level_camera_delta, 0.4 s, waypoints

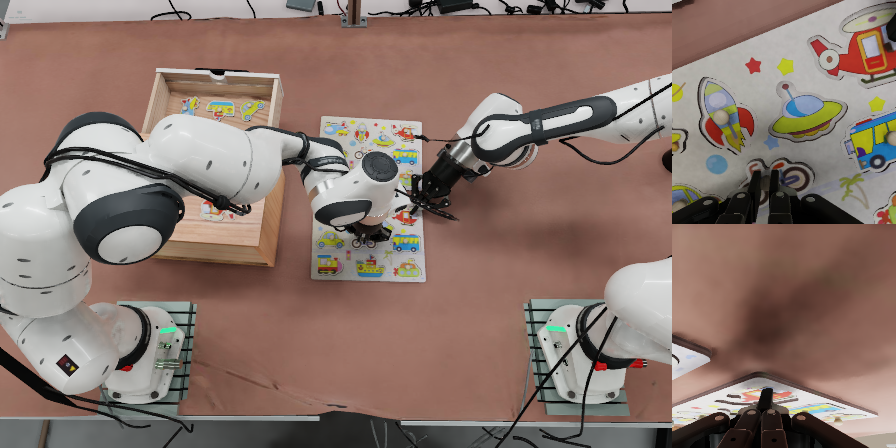R 190 1024 376, -54 64 -54, 70 -1 -71, 0. L 50 1018 297, -4 99 -10, 92 0 -38, 12. Camera 1041, -2 95 31, 100 2 0

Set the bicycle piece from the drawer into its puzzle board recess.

R492520505500501501500 L501505500499500500488
